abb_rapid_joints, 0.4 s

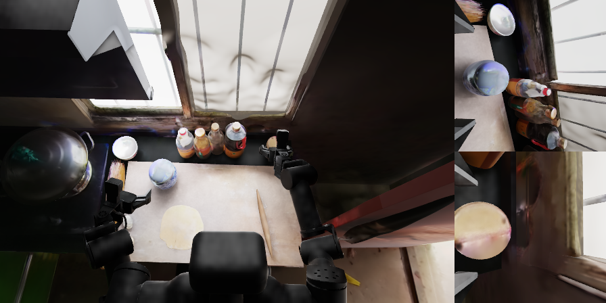R joints -23 -17 18 -81 -39 50 -23, 605 -215 99, 70 0 -71, 0 -100 0, 107. L joints 22 9 25 -151 -12 71 -51, 361 332 260, 78 -23 -58, -26 -97 3, 107. Camera 77 7 1286, 39 0 -92, 2 -100 1
T_ROB_R: MoveAbsJ [-23.3,-16.5,17.9,-81.2,-39.1,50.3,-23.4], vmax, fine, tool0;
T_ROB_R: g_MoveTo 106.6;
T_ROB_L: MoveAbsJ [21.7,8.8,25.2,-150.8,-12.4,71.2,-51.0], vmax, fine, tool0;
T_ROB_L: g_MoveTo 106.6;

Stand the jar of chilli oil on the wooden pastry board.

T_ROB_R: MoveAbsJ [-25.2,-16.0,18.9,-76.8,-37.8,48.0,-21.6], vmax, fine, tool0;
